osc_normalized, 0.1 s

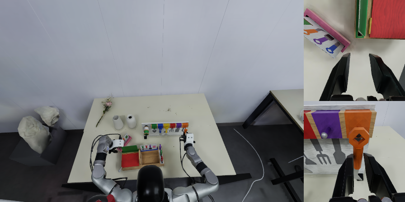R 408 -256 153, 98 -1 -20, -1 -100 -2, 14. L 319 249 115, 3 -23 -97, -100 -7 -1, 30. Camera -54 -19 1076, 65 0 -76, -4 -100 -3

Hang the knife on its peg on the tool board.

[0.006, 0.001, -0.002, 0.000, 0.000, 0.000, 1.00, 0.000, 0.000, 0.000, 0.000, 0.000, 0.000, 0.27]
